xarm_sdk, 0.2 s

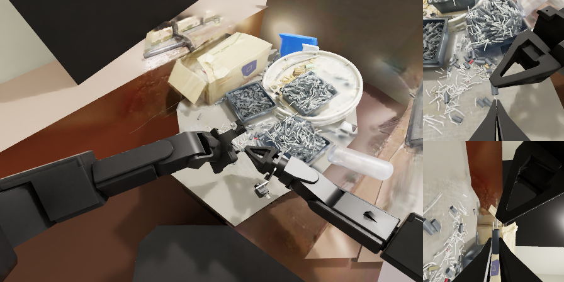R 474 -83 106, 58 81 -7, 8 3 100, 8. L 463 -44 119, 30 -70 -65, -92 -40 0, 0. Base. Camera 217 25 602, 50 0 -86, 1 -100 0
right.set_servo_cartesian([474.5, -83.5, 106.4, 94.1, -2.8, 144.1])
right.set_gripper_position(72)
left.set_servo_cartesian([462.9, -44.0, 118.8, 179.8, -49.6, -66.5])
left.set_gripper_position(4)
base.move(0.0, 0.0, 0.0)

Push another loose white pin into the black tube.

right.set_gripper_position(20)
left.set_servo_cartesian([462.9, -45.6, 119.1, 179.7, -49.6, -66.5])
left.set_gripper_position(0)
